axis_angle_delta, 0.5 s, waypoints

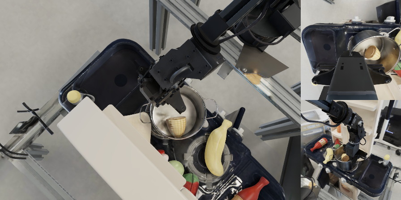R 230 -48 73, 3 -1 -100, 6 100 -1, 4. Camera 321 13 751, -11 -10 -99, -66 75 0

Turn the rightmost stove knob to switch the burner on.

position: -0.3 0.1 -0.5; rotation: 0.33 0.63 -0.71 0.8; gripper: 2.3
